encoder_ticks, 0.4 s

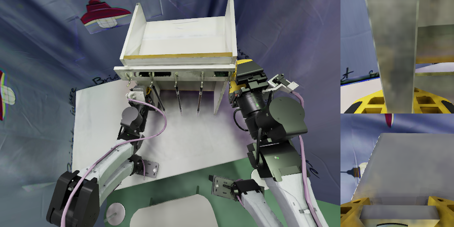R joints 22 54 49 4 0 85, 330 -97 374, 93 37 -2, 1 -9 -100, 62. L joints -6 59 10 44 -12 -3, 327 231 189, 99 10 -8, 11 -99 3, 11. Camera 49 -4 734, 32 18 -93, 22 -97 -11
2294,2667,2606,2093,2046,3020,62,1984,2722,2161,2554,1917,2013,11

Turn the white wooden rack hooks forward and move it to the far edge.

2296,2660,2601,2096,2030,3068,54,1988,2722,2158,2557,1906,2032,5
